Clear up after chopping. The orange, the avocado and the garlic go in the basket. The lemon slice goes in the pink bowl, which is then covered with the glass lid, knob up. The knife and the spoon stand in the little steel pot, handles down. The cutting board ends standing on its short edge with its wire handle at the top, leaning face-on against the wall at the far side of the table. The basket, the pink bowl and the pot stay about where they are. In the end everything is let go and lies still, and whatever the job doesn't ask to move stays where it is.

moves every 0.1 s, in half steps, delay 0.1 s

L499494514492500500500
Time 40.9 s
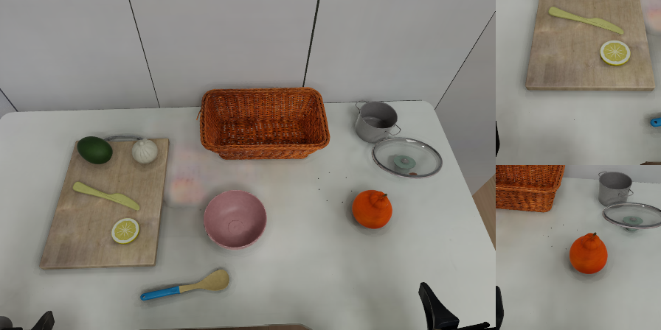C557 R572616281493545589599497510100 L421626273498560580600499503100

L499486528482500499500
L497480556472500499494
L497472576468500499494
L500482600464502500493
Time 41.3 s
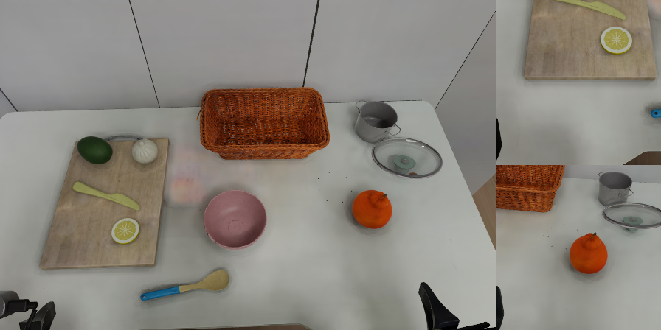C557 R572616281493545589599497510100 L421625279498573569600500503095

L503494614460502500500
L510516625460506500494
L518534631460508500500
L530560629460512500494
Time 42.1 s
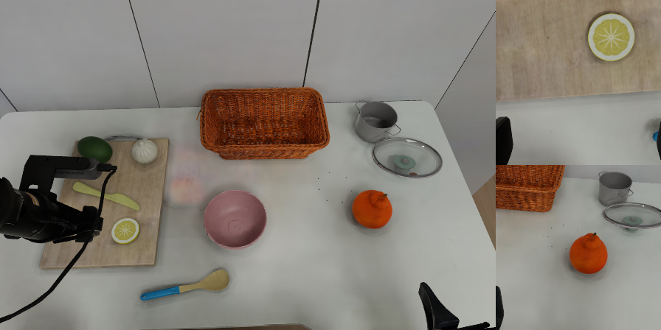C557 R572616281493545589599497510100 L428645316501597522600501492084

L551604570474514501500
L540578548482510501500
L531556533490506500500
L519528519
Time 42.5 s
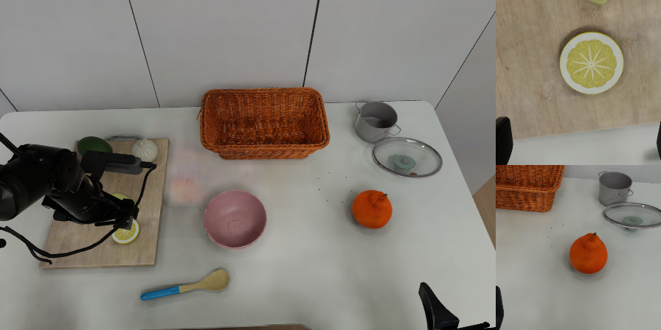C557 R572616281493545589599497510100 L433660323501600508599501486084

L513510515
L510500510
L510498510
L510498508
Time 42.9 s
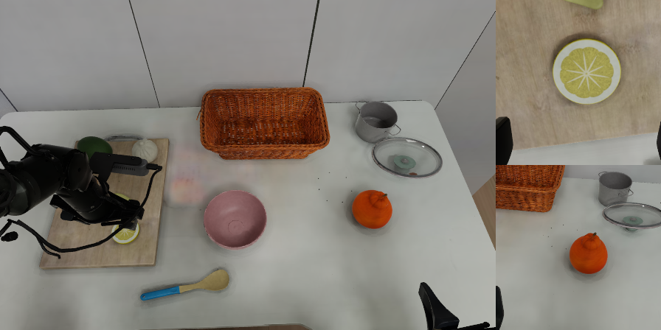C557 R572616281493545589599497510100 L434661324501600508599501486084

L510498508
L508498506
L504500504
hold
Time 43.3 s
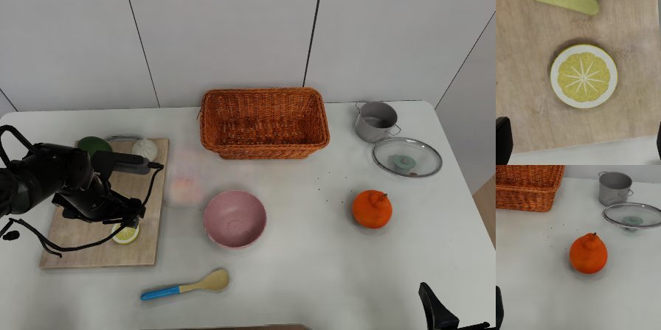C557 R572616281493545589599497510100 L435661325501600509599500485084

hold
hold
hold
L500522504
L500544510
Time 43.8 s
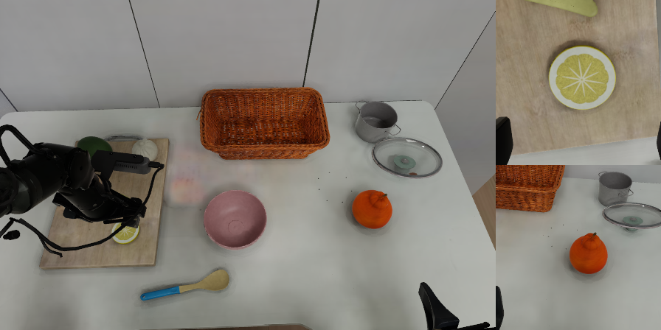C557 R572616281493545589599497510100 L435662325501600509599500486084

L499572512
L498590508
L496584502
L494570498
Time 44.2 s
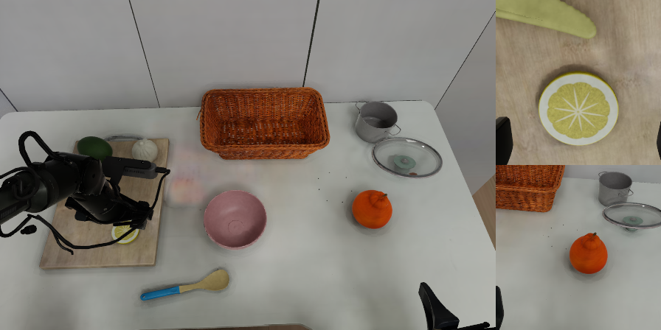C557 R572616281493545589599497510100 L436674328502600510599499485084

L492544496
L490528494
L490516492
L490510490
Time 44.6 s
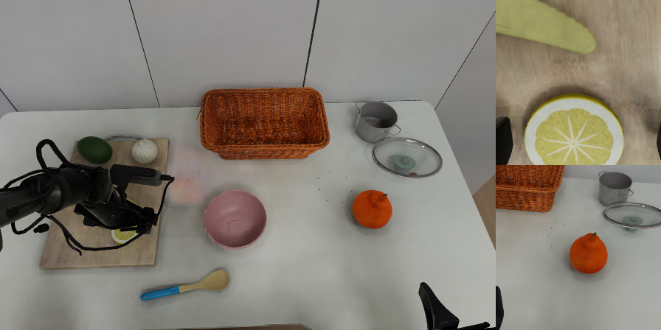C557 R572616281493545589599497510100 L437679329502599510599499485084

L489508487496498502495
L489508487496498502495
L489508487496498502490
L492506490496500502490
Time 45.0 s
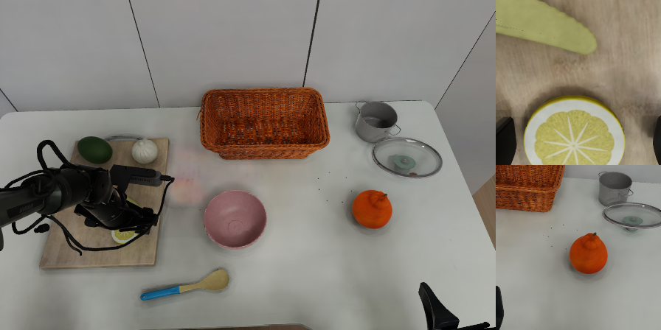C557 R572616281493545589599497510100 L436679329502600510599499485076

L494504494498500502490
L496502496498500502490
L498500498498500502490
L498500498500500500490
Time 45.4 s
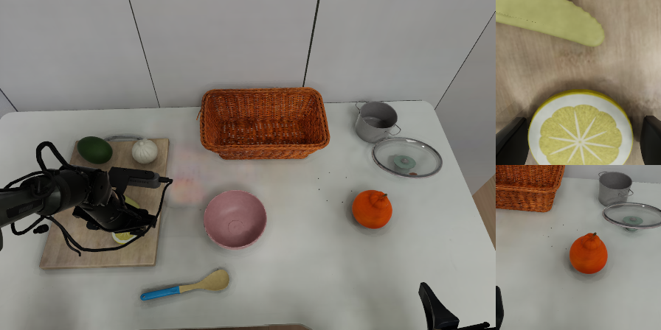C557 R572616281493545589599497510100 L436680328502600509599499486060

L500500498500500500490
L500500498500502500490
L500500498500502500495
L500500498500500500495
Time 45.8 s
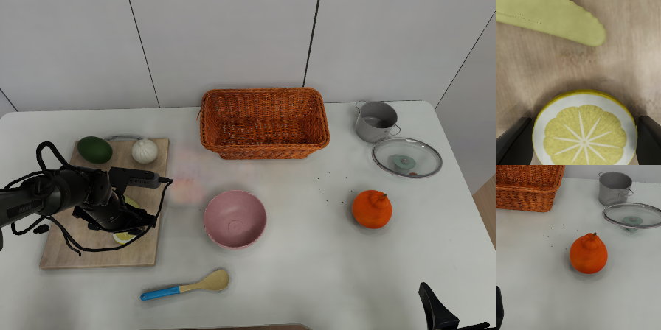C557 R572616281493545589599497510100 L435680328502600509599500486058

L500500498500500500495
L500500498500500500505
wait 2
L506470500500502500500
L514442501500504500500
L550422502500514500500
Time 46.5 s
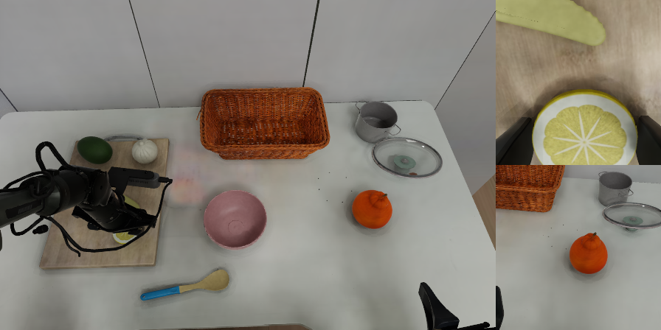C557 R572616281493545589599497510100 L435678327501600508599500486058

L586410508502524500500
L634426512504536498500
L662444509504542498500
L680458508504546498500
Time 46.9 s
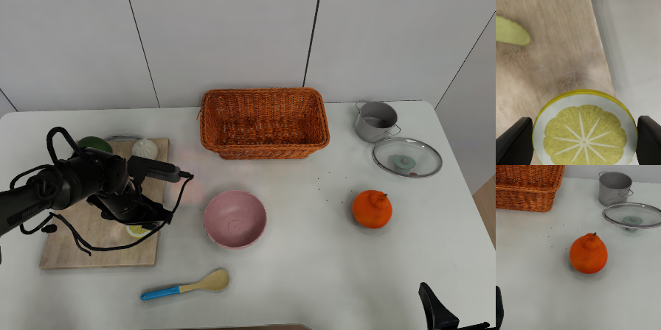C557 R572616281493545589599497510100 L453667327503600507595500468058

L684470504502548500500
L672474502502544500500
L660476499502542500500
L620480499502532500500
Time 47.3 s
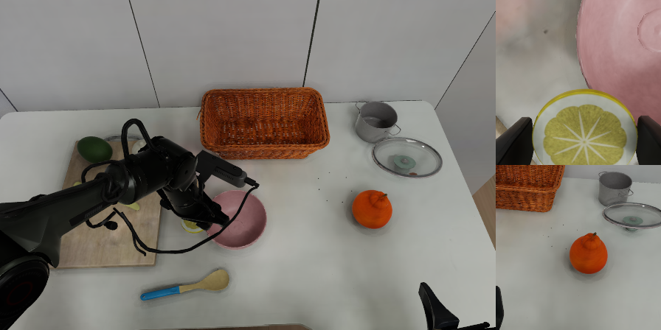C557 R572616281493545589599497510100 L481664328505600507584499446058

L586484500500524500500
L548488500500512500500
L524490503
L514490503
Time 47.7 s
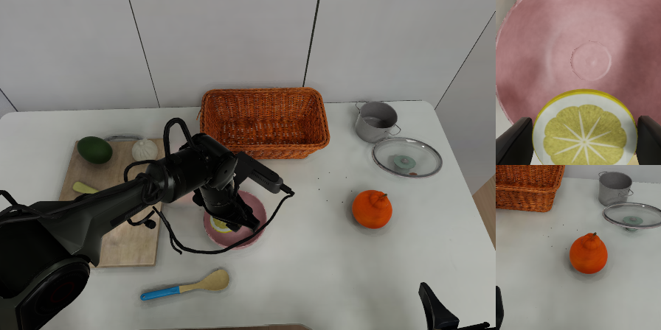C557 R572616281493545589599497510100 L491663327505600506578500438058

L512490503
L514490505
L514490505
L512492503
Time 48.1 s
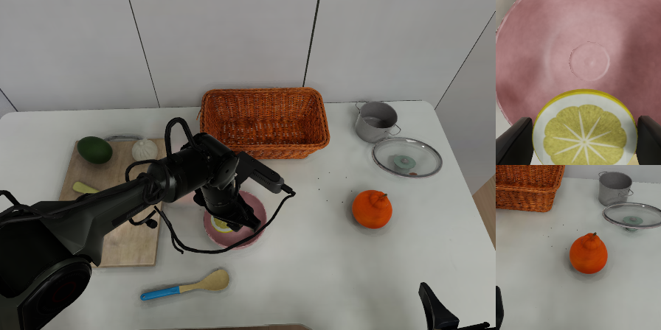C557 R572616281493545589599497510100 L491663328505600506578500438058

L506494500
hold
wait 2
L506526506
L512554511
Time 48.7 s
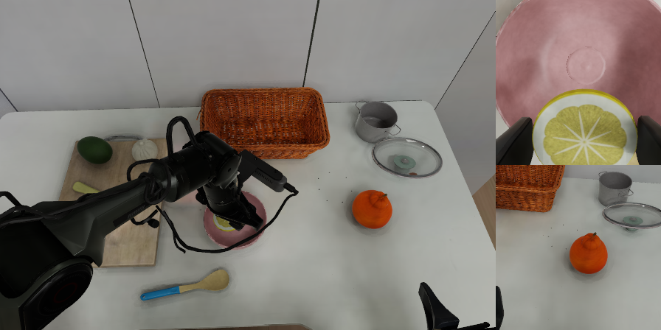C557 R572616281493545589599497510100 L492663328505600506578500437058

L515578515
L519588521
L515570519
L511548515
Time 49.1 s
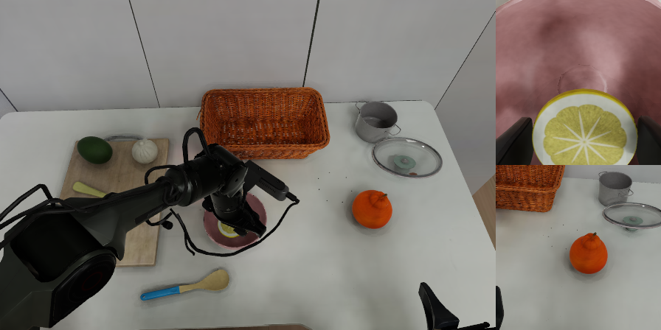C557 R572616281493545589599497510100 L494676329504600504577500437058

L505522512
L504506510
L502500510504500498514
L502500508504500498511
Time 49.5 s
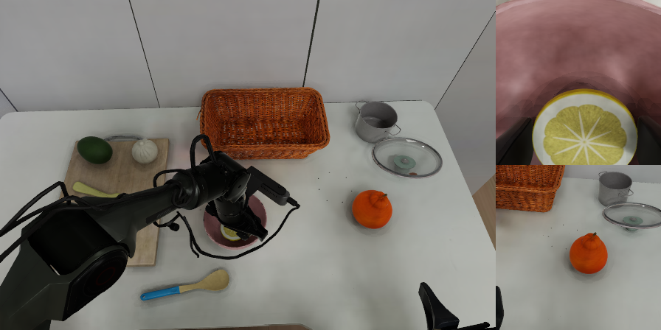C557 R572616281493545589599497510100 L495679329504600505577499437063

L502500508504500498506
L502500508
L500500506
hold
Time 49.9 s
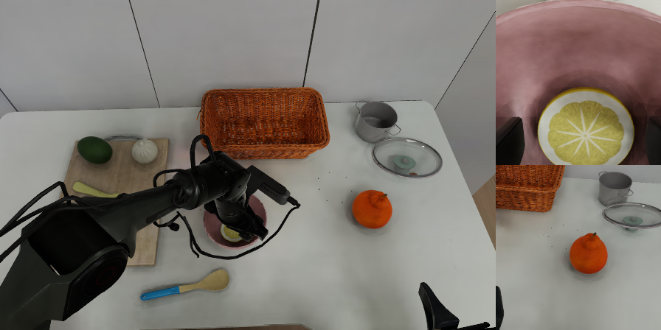C557 R572616281493545589599497510100 L495679330505600506577500436070

hold
hold
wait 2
L492472494
L485444487
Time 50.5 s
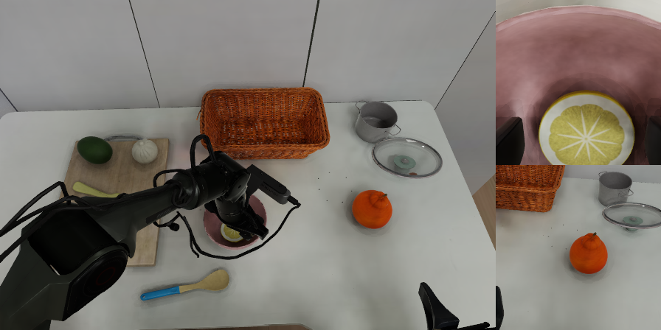C557 R572616281493545589599497510100 L495678330506600507577500436070

L464420494502494498500
L446408502504490498500
L419426528506480496505
L398444551508474496505
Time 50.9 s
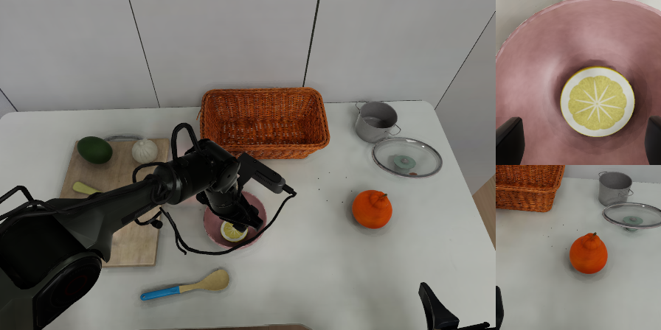C557 R572616281493545589599497510100 L490665332508599511580500440071

L381466573512468497507
L374476588516466495505
L373480598520464493507
L375480601522464491505
